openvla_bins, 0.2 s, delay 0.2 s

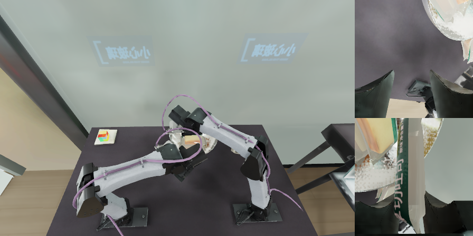R 114 47 805, 15 7 99, -4 -100 8, 29. L 49 227 691, 11 23 97, 68 -72 10, 61. Camera 863, 0 -66 -75

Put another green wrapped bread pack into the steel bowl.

128 128 128 127 128 128 80 128 128 128 128 128 128 184
